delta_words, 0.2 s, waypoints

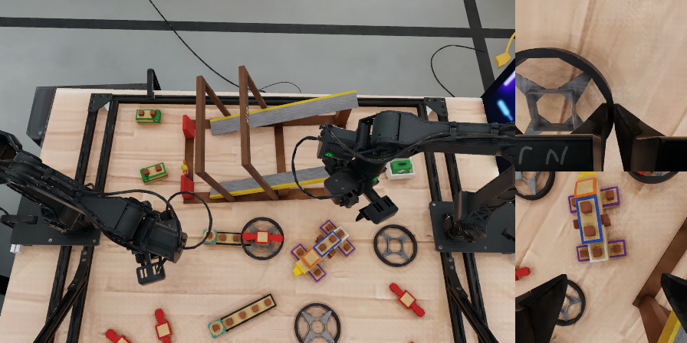R 201 862 299, -12 96 -25, -51 15 85, 78. L -242 983 224, 0 100 0, 29 0 -96, 5. Camera 1029, 1 92 40, 100 -1 0

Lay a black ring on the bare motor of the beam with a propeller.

R right 17 up 11 away 18 tipnear 3 cw 1 tipleft 1 open 1 L right 18 up 11 near 2 cw 3 close 5
